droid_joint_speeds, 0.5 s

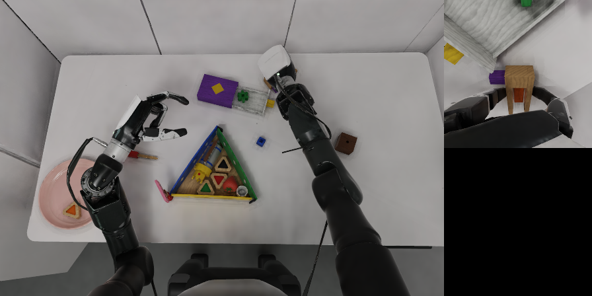R joints -48 -9 22 54 -91 -4 11, 652 -161 17, 23 -36 -90, 85 53 0, 36, tips -12 124 171, -10 183 169, -14 119 104, -35 126 109, -55 129 107. L joints -16 5 16 -20 18 19 -52, 438 98 214, -1 -97 -25, 95 -8 29, 52, tips 3 113 176, 2 188 172, 10 120 106, 31 124 110, 49 127 105. Camera 150 -7 849, 32 2 -95, -2 -100 -3

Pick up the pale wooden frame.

[0.06, -0.09, -0.08, -0.45, 0.10, -0.08, 0.32, 1.00, 0.000, 0.000, 0.000, 0.000, 0.000, 0.000, 0.000, 0.000, 0.000, 0.000, 0.000, 0.000, 0.000, 0.000, 0.000, -0.19, -0.11, -0.09, 0.27, 0.17, -0.08, 0.20, 0.38, 0.000, 0.000, 0.000, 0.000, 0.000, 0.000, 0.000, 0.000, 0.000, 0.000, 0.000, 0.000, 0.000, 0.000, 0.000]
